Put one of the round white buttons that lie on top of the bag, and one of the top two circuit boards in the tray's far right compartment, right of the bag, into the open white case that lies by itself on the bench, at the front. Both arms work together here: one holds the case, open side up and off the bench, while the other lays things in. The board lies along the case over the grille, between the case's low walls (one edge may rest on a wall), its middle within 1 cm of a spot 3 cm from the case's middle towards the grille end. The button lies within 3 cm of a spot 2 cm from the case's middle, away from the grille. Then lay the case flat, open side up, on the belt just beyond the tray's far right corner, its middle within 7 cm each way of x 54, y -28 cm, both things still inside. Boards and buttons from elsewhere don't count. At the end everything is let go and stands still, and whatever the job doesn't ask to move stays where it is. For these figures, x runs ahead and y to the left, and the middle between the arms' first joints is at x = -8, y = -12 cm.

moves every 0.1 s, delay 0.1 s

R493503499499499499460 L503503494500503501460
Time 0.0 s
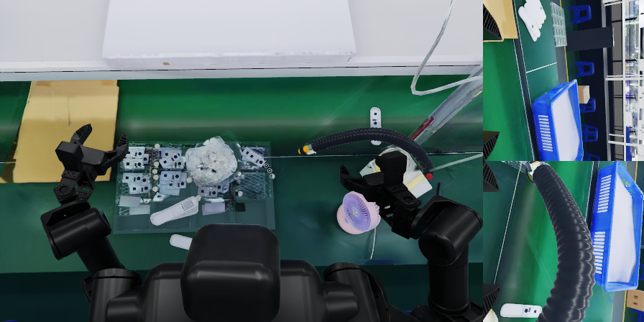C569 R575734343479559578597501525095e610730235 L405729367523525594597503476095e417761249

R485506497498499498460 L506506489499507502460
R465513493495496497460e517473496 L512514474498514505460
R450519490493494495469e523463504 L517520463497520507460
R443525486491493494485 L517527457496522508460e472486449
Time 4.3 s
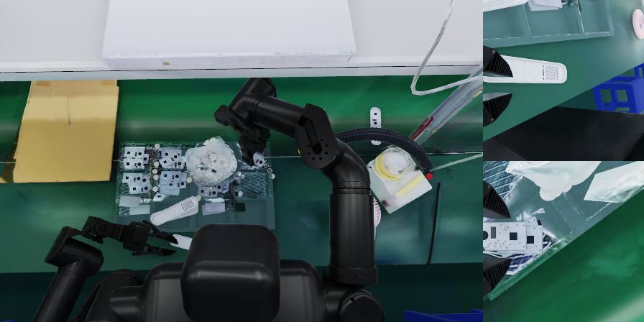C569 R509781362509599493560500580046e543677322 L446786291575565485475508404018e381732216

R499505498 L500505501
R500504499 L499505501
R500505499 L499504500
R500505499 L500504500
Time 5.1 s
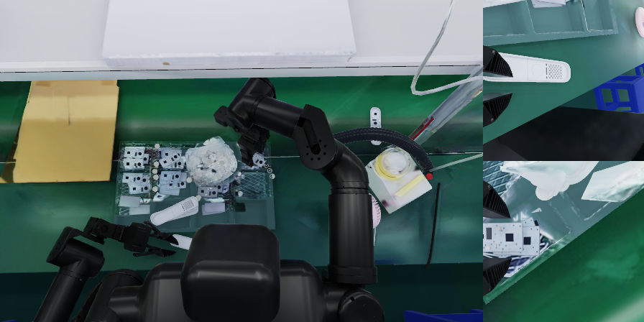C569 R508783362509599493560500580046e543678322 L446789291575565485474508404018e381732216

hold
L499502501
L499503502
L500504501
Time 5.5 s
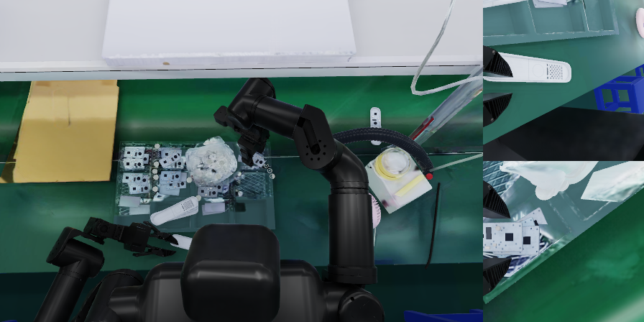C569 R508783362509599493560500580046e543678322 L446789291575565486475508404018e381732216

L501504500
L501504500
L500505500
L500500500
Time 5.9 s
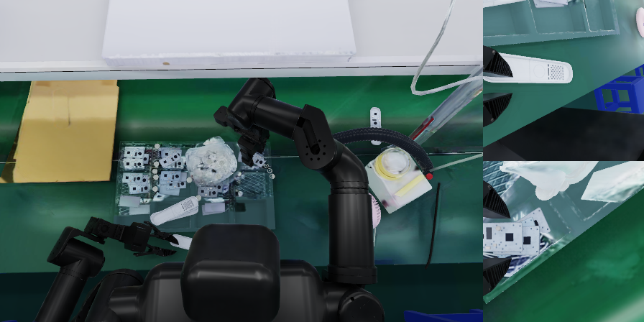C569 R508783362509599493560500580046e543678322 L446790291575564486474508404018e382733217

L500500500500500500500
L500499500
hold
hold
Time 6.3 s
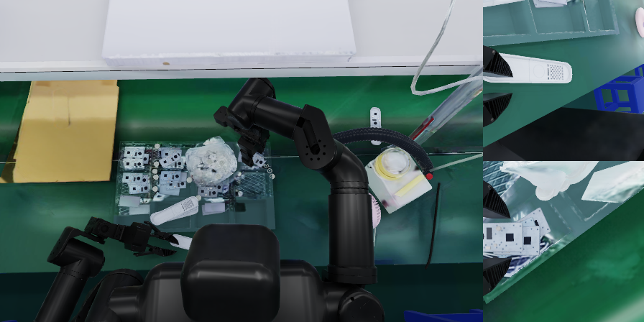C569 R508783362509599493560500580046e543678322 L446790291575564486474508404018e382733217

R500500500500500500460 L500499500500500500482
R500499500500500500460 L500499500500500500482
R501499500500500500463 L500499500500500500488
R501499500500500500472
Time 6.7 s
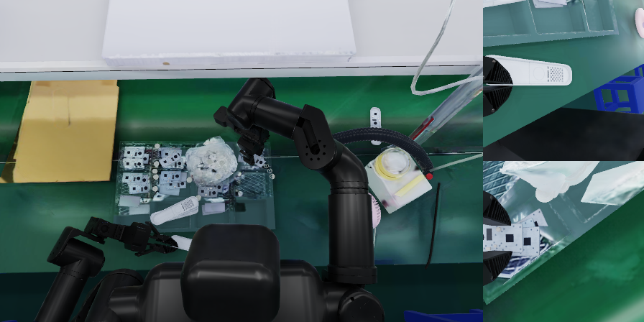C569 R508783362509599493560500580029e543678322 L446790291575564486474508404001e382733217

R501499501500500500472
R501499501500500500472
R501494500504500500490 L501491499
R501489499507500500490 L503482498
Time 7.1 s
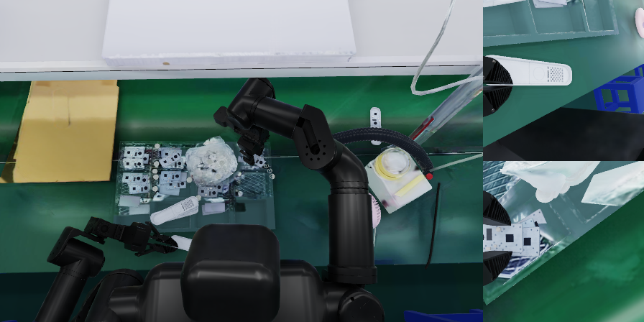C569 R508783362509599494559499580029e544677322 L446789291575564486474508404001e381733217

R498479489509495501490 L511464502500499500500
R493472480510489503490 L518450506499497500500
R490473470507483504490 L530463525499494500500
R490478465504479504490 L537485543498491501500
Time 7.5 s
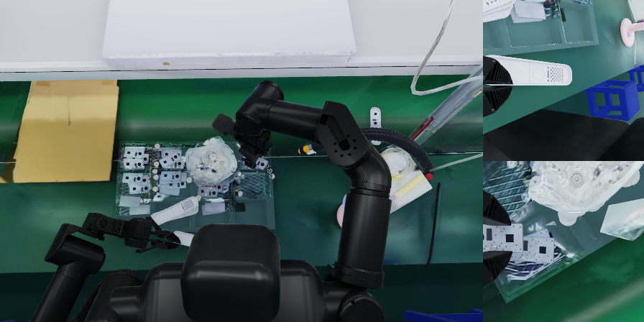C569 R509776356508600506551491585029e555671321 L452775294576564488479506402001e381732218

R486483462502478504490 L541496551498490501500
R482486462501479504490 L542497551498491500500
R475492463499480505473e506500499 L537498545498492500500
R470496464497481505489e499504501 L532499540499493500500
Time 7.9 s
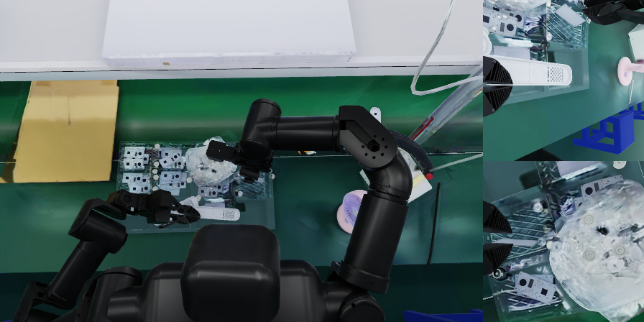C569 R504770341501600510525491596006e563666318 L466773313576564496494501400001e381739236

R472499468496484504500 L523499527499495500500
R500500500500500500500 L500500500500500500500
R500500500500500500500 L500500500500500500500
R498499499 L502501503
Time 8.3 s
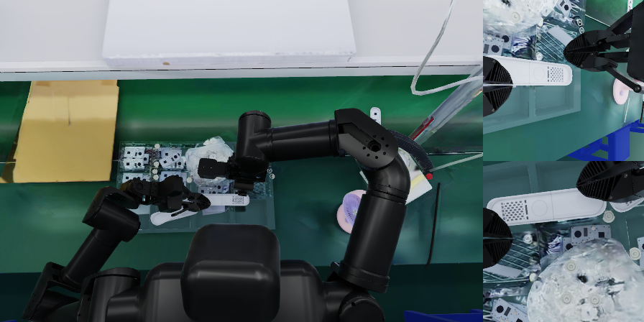C569 R499770332497600506512494599000e563667319 L471773321577564499499500400001e384744245

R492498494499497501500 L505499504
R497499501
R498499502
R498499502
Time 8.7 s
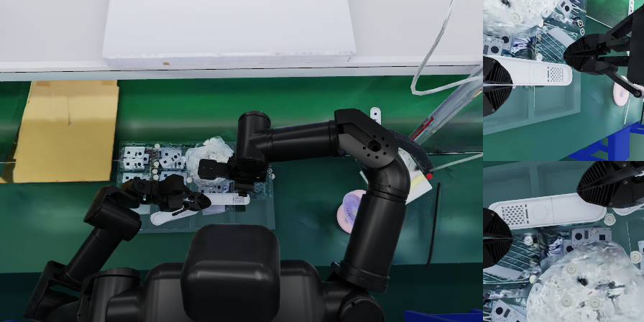C569 R498770331496600505510495599000e563667319 L472773321577564499499500400001e385744246

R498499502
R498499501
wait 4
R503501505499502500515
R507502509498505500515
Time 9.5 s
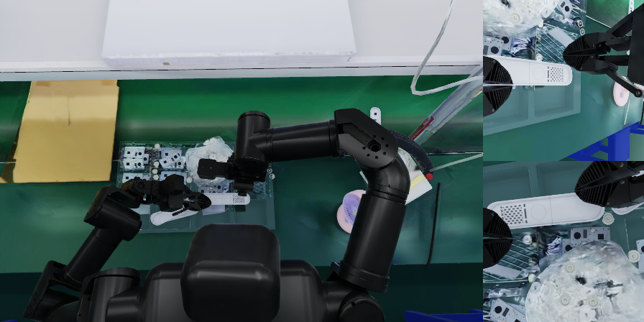C569 R498770332496600505510495599001e563667319 L472773322577564499499500400001e385744246

R517505520496511499514
R526508529493516499506
R525514529493515499500
R520519522494513499500
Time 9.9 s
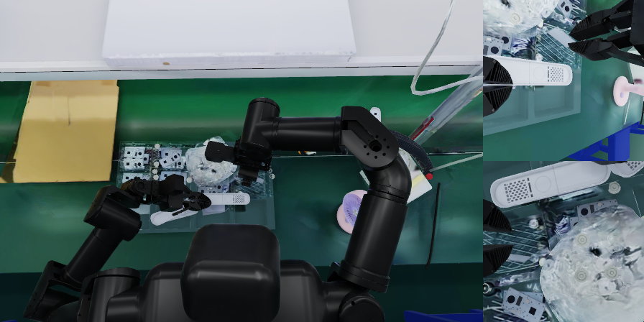C569 R503772340497600499525502597015e564669319 L472773322577564499499500400001e385744246

R513518511496508499500
R508513507498505499500
R503506503
R501503501
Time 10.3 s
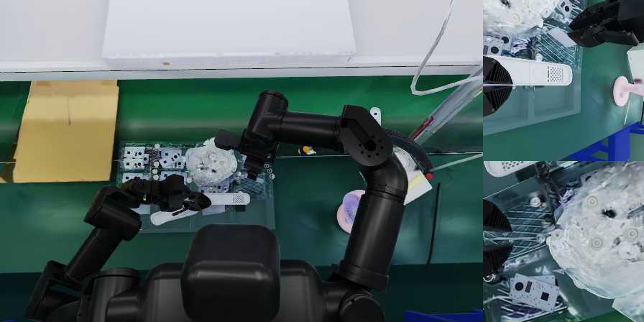C569 R507777345497600494535506593015e564673320 L472773322577564499499500400001e385744246

hold
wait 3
R501502500
R501504500
R501506500
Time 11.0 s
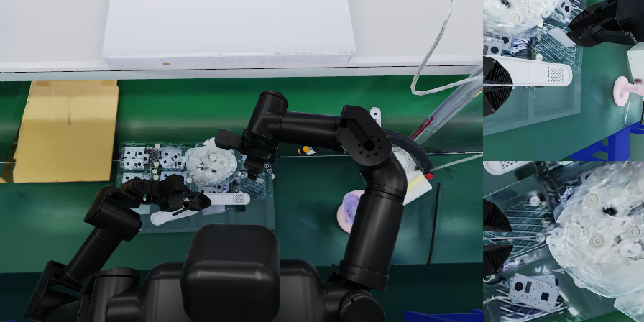C569 R507778345497600494536507593015e564674320 L472773322577564499499500400001e385744246

R500506500
R500506500500499500500
R500505500
R500505498
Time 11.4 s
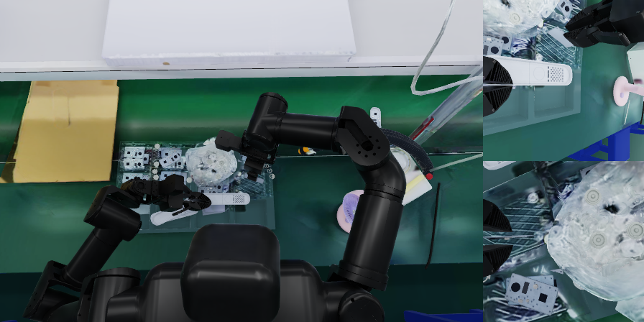C569 R508780345497600494535506593015e564675320 L472773322577564499499500400001e385744246

R500506498
R500506499
R500506500
R500505500500499500500
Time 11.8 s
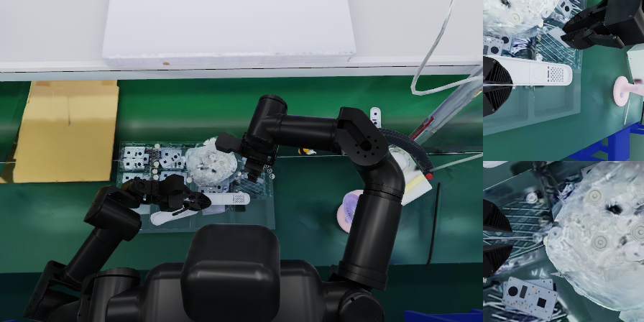C569 R507782345497600494535507593015e564676320 L472773322577564499499500400001e385744246

R500505500
R500503499
R500502499
hold
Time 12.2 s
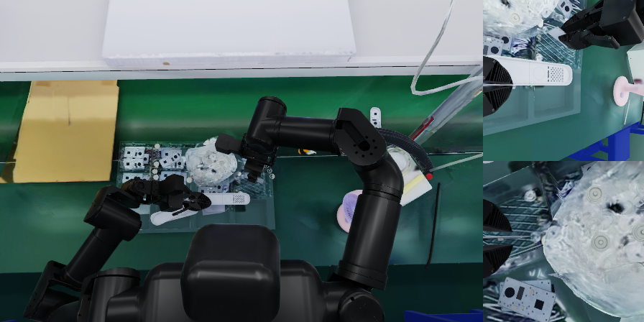C569 R508784345498600494534507594015e564677321 L472773322577564499499500400001e385744246

hold
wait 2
R500500500500500500485
R500499500500500500485
R500499500500500500491
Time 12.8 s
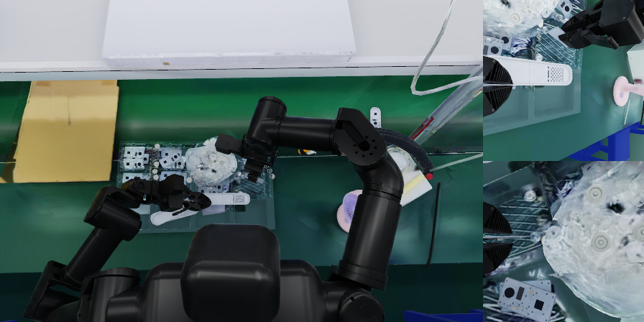C569 R507784345497600494534507594007e564677321 L472773322577564499499500400001e385744246

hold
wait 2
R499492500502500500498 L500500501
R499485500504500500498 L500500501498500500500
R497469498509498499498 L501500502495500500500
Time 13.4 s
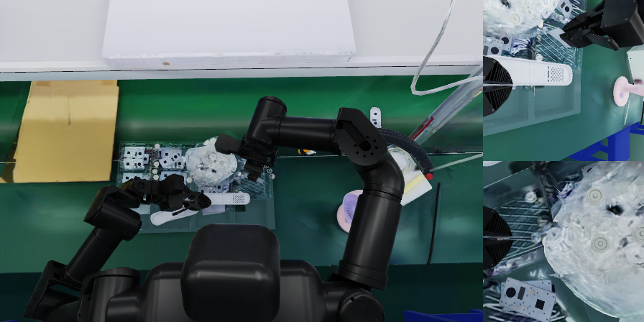C569 R507782345498600495534505594003e564676320 L472773322577564499500499400001e385744247

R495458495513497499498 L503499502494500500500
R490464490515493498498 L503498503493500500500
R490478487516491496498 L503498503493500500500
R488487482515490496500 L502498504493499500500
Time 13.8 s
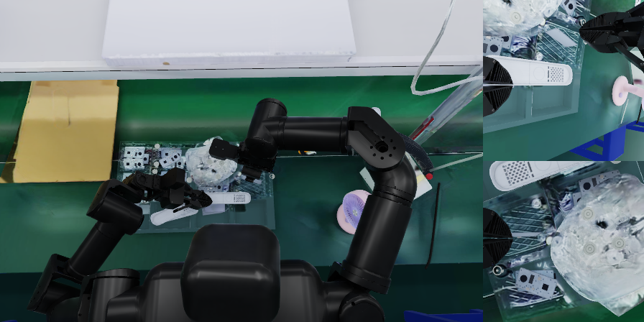C569 R505769343500599514529486595000e567667318 L473773322577564494500490400001e386745251

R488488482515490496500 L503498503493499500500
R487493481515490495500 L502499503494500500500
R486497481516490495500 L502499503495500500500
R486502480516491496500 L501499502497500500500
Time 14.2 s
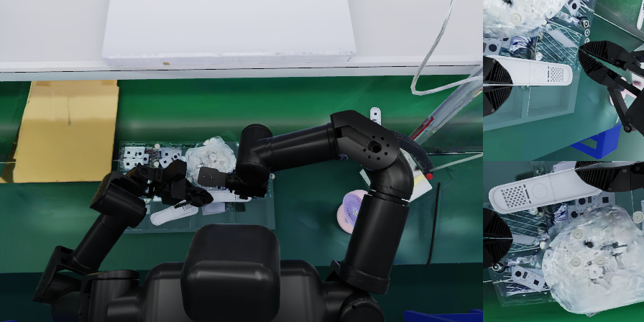C569 R500765337501593537515463592000e561662317 L473773324577563489501482402001e388745256

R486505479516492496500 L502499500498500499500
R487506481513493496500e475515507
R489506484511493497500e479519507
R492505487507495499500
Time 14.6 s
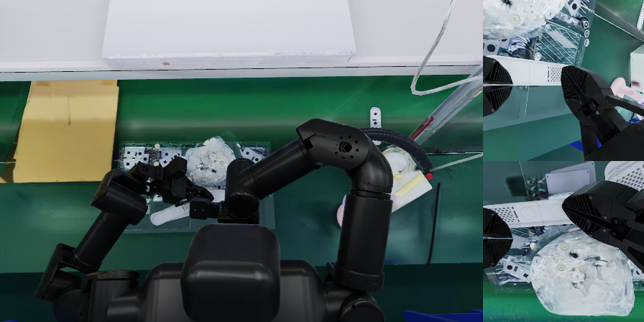C569 R495766330500582558503443582000e550663319 L474773324577562488501480402001e388746257

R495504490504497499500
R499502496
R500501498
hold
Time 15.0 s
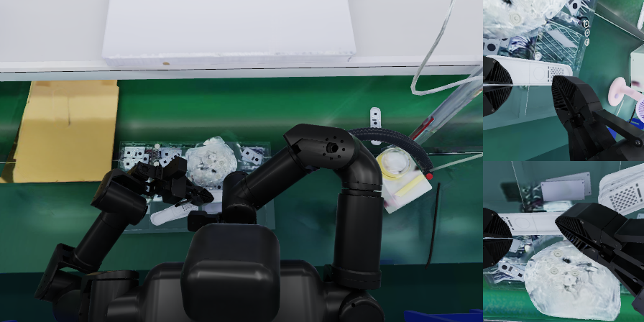C569 R493767328498579562500438579000e547666320 L474773324577562488501479402001e388746257

hold
R502501502496502500516
R505502505493503501516
R510502515486507503514
R514504520480509504506e540513500
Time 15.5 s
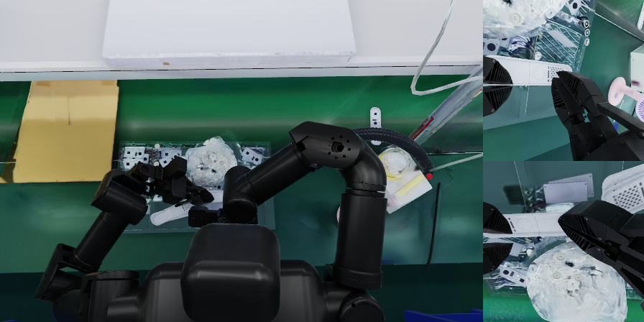C569 R495768328500584554502446584012e550667320 L474773324577562488501479402001e388746257

R515503525478511505500e539518499
R515505522477512505500
R515506524478512505500
R516509523478512505500
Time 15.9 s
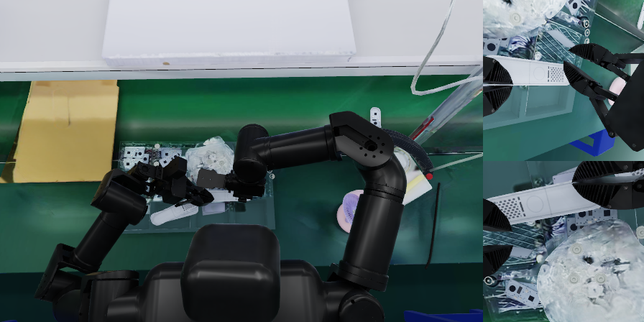C569 R500770336501597524517476596015e563672320 L474773324577562488501479402001e388746257

R514515519480510504500
R511519516484509503500e497507502
R507515509489506502500e494497501
R507509509494503500500
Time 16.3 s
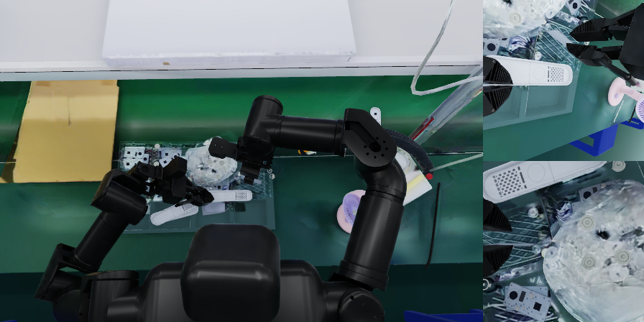C569 R505776342498600497529503596015e566678320 L474773324577562488501479402001e388746257

R503504505
R501502502
hold
hold
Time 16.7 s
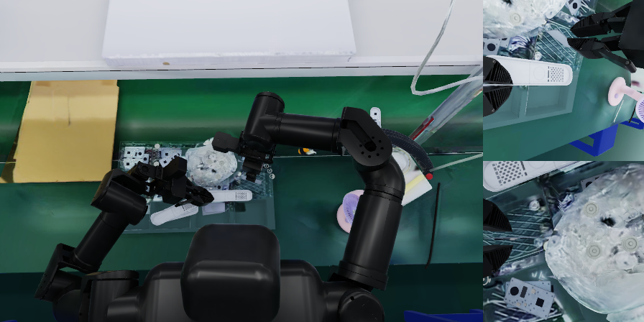C569 R506778344498600494531507595015e564677320 L474773324577562488501479402001e388746257

R499503500
R499505500
R500506499
R500504500
R500504500e498494500
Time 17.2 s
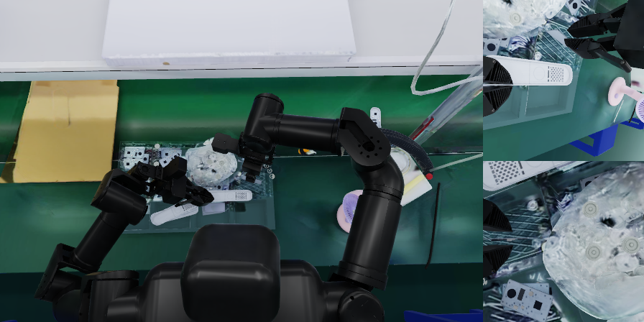C569 R506779344498600493531507595015e564678321 L474773324577562488501479402001e388746257

R500505501e497494500
R502505500
R501503500500499500500
R500504500
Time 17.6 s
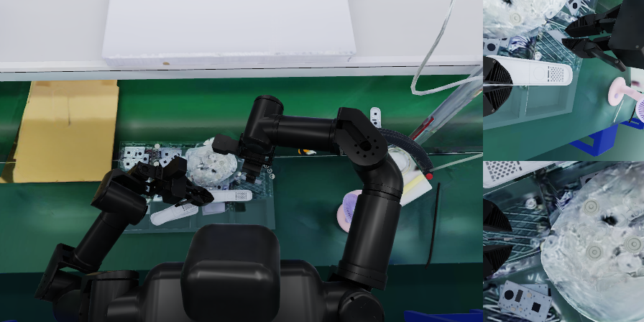C569 R506781344498600494531507595015e563677321 L474773324577562488501479402001e388746257

R500505499
R500506499
R500504500
R500504500
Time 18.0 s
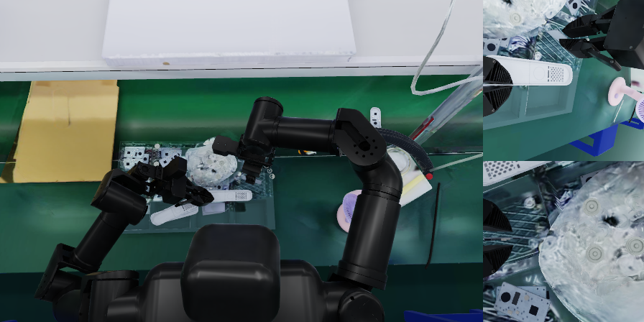C569 R506783344498600493530507595015e563678321 L474773324577562488501479402001e388746257

R500505501
R500506500
R500504500500499500500
R501502500
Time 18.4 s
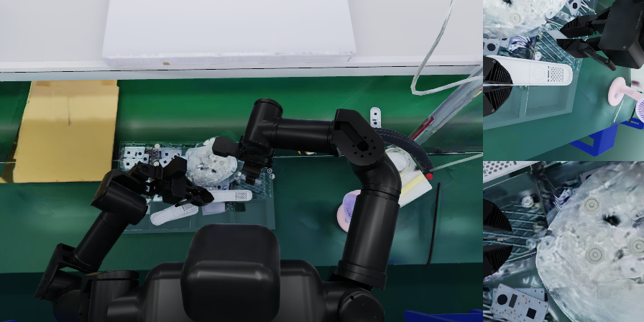C569 R506785344498600493530507595015e563679321 L474773324577562488501479402001e388746257

hold
hold
hold
hold
R500500500500500500485
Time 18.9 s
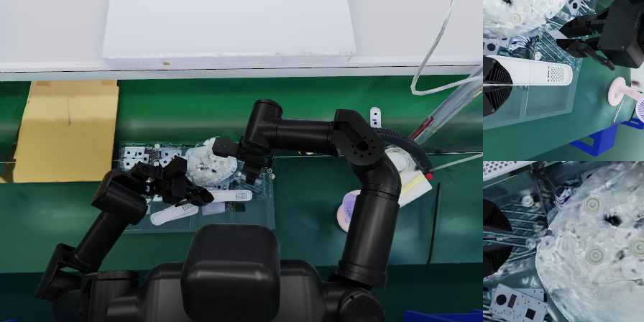C569 R506785344498600493530507595015e563679321 L474773324577562488501479402001e388746257

R500499500500500500485
R500499501500500500490
hold
hold
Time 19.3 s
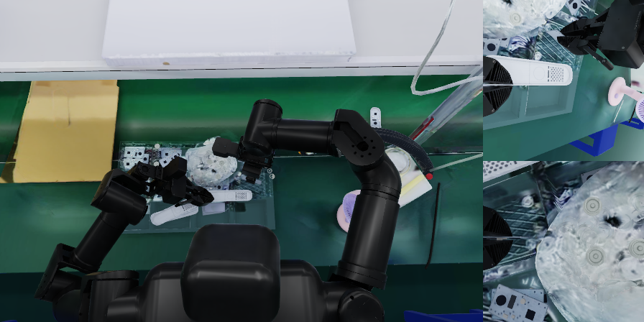C569 R506785343498600493529507595003e563679321 L474773324577562488501479402001e388746257

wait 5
R500496500502500500498
R500492500
R500490499502500500498
R500491500
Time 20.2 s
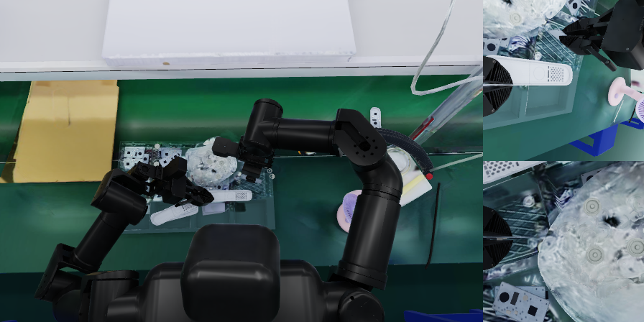C569 R506783344498600495529505595003e564678321 L474773324577562488501479402001e388746257

R500495499
R500498500
hold
hold
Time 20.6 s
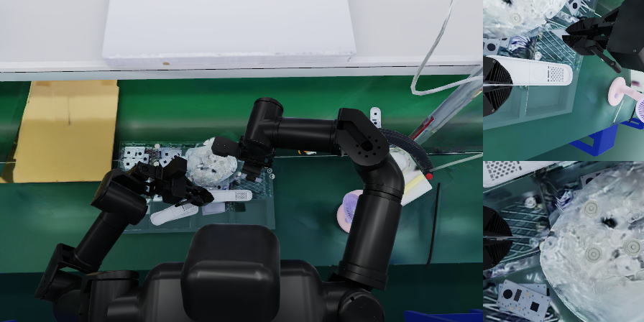C569 R506781344498600496529504596003e564676320 L474773324577562488501479402001e388746257

R500494499502500500498
R500489499504500500498
R497477497508499500498
R495469494511498499498
R491473491513494498498
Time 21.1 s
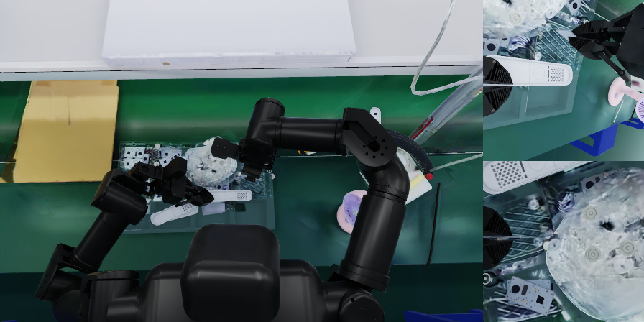C569 R506775343499600505529496596003e566673320 L474773324577562488501479402001e388746257

R490482489513491497498
R489487485512491497498
R489489485513491497498e488482498
R489493484513491496498
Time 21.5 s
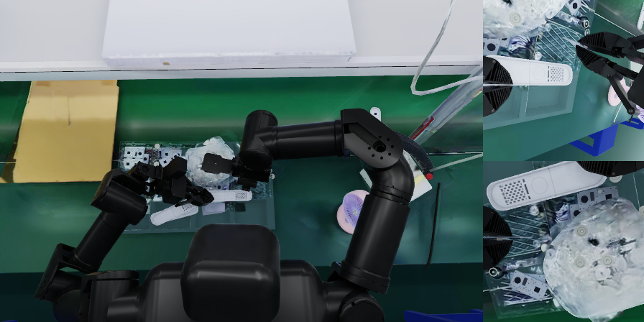C569 R502768339500597524519476595003e565667318 L474773324577562488501479402001e388746257

R489497483513491496498
R489501482513492497498
R489504480513493497498
R490506481512493497498e480510506
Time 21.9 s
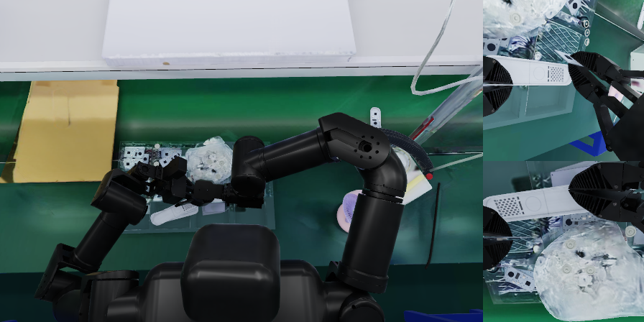C569 R497766334500590543508457590003e558663318 L474773324577562488501479402001e388746257

R492506484510494497498e483515506
R494505487505496498498
R496503491503497499498
R498501496
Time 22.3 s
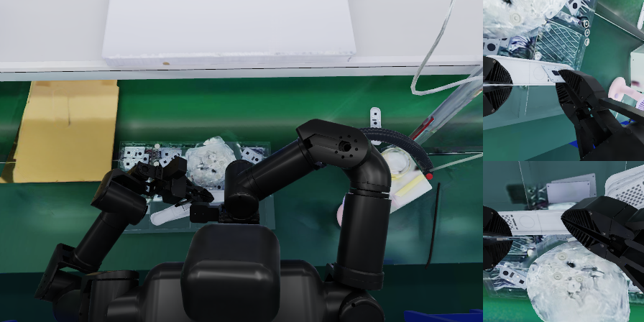C569 R494767329499584554500446584003e551666320 L474773324577562488501479402001e388746257

R500502497e501508502
Re502508502
hold
hold
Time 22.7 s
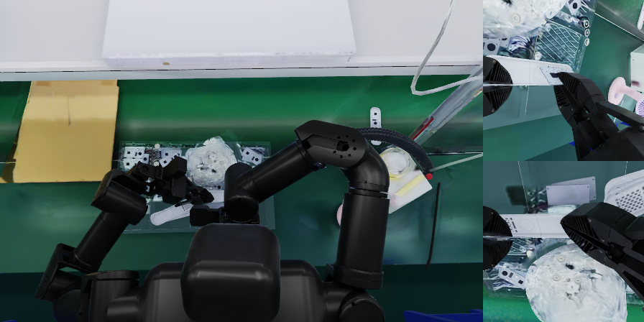C569 R494768328499583555499445583003e551668320 L474773324577562488501479402001e388746257

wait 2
R500501501
R500503501500501500498
R500506502500502499498
R500509502e498515504
R499508501e500516504
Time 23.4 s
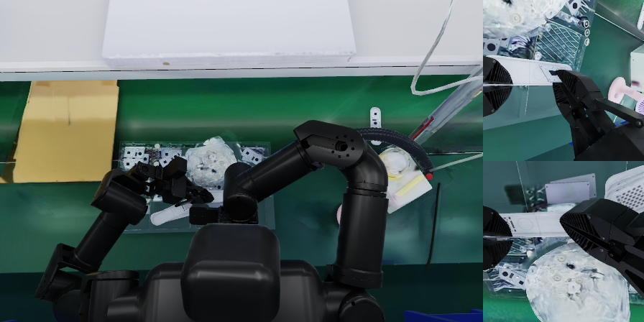C569 R494769329500583555500445583003e551669320 L474773324577562488501479402001e388746257

R499506500499501499498
R499502501
hold
hold
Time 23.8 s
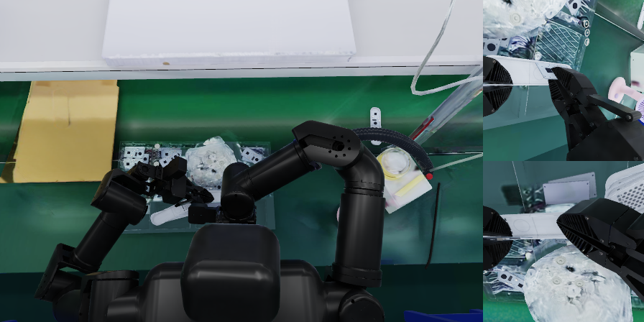C569 R494771329502583555501445583003e550672321 L474773324577562488501479402001e388746257

hold
R500501500500499500514
R500501501500500500509
R500500501500500500507
hold
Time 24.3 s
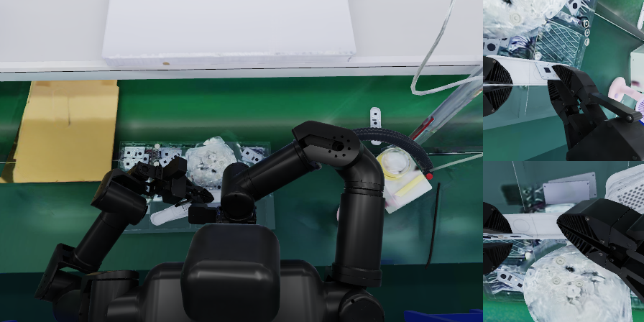C569 R494771329502583555500445583010e550672321 L474773324577562488501479402001e388746257

hold
hold
R500498498
R500496496
R499492494
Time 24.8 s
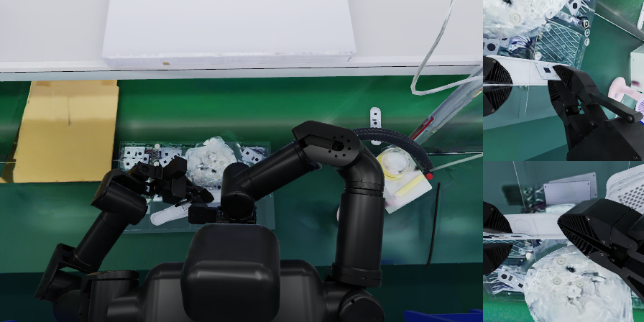C569 R494771329502584555500445584011e550672321 L474773324577562488501479402001e388746257

R498489492
R498490494
R499494496
R499497498
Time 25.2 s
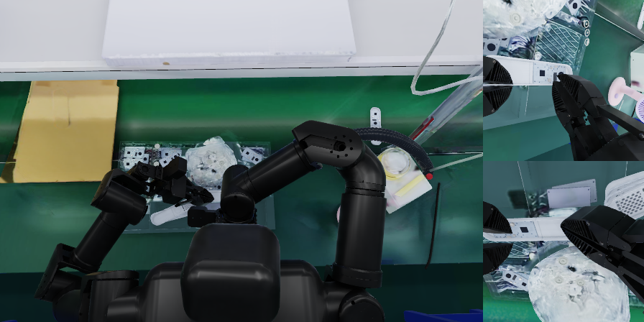C569 R494768326502584555500445584011e550670321 L474773324577562488501479402001e388746257

R499498499
hold
hold
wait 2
R498500503498501503524 L500500500503500500500
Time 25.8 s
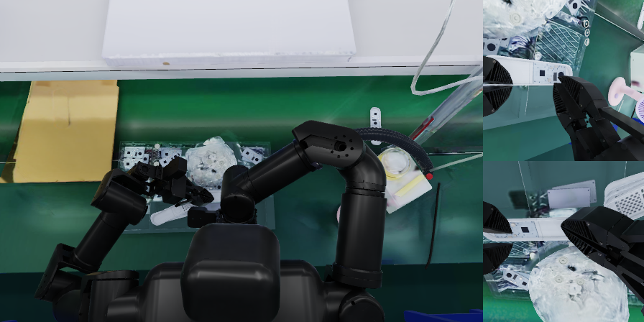C569 R494767326502583555500445583011e551669321 L474773324577562488501479402001e388746257

R498500507495502505525 L500501500506500500500
R497500516489506509519 L499502499511500500500
R495500523484508514508 L499503498515500500500
R493499528482510515500e540524497 L499503497511500500500
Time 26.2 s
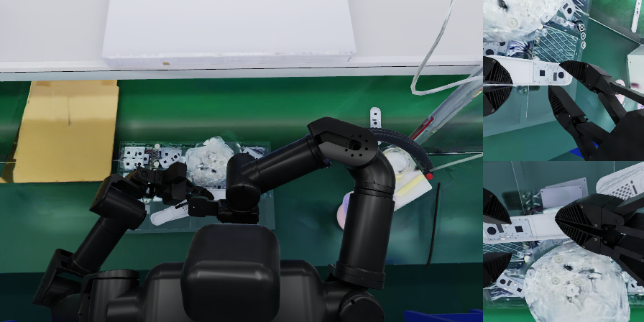C569 R493767329496590544508456589034e557672321 L474773325577563495501491400001e388746253

R493501527482511514500 L499502497506500500500
R483507525481511507500 L499501499503500501500
R476513524480511499500
R472513521483508495500
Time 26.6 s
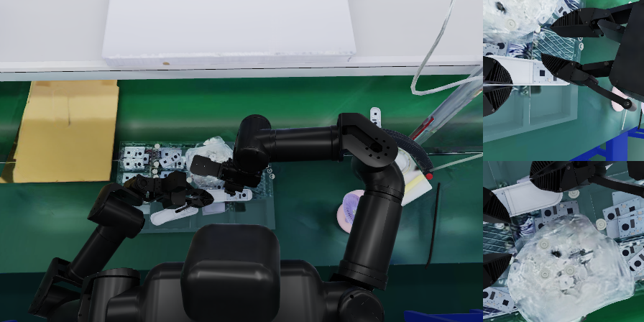C569 R487769338489598519526485595035e563679321 L474773324577564501501500400001e387745248

R477512519487507493500
R486509513491505494500e455494500
R491507508495504497500e470492498
R500503508499502498500
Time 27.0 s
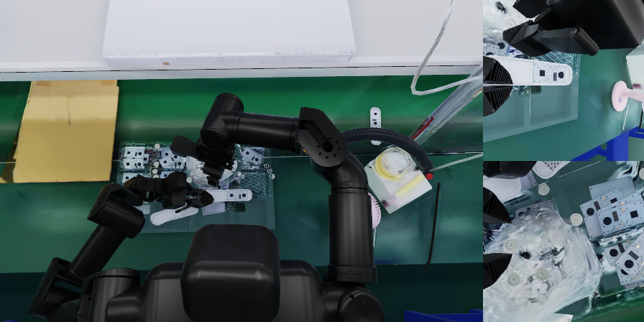C569 R478773343497600501532500595035e542679322 L474773324577564501501500400001e386745248

R501501503
hold
hold
hold
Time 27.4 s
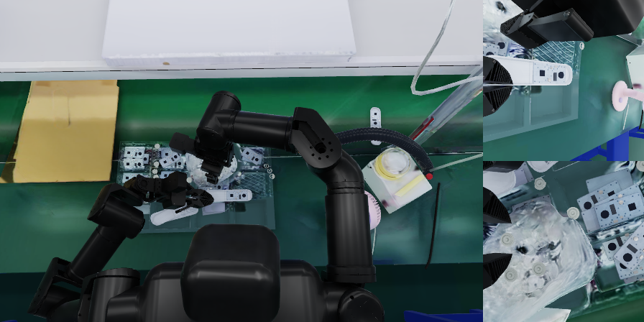C569 R478774344498600501534500594035e540678321 L474773324577564501501500400001e386745248

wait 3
R500502501500500500493
R500505501500500500493
R500506500500500500494
R500505500
R499505501
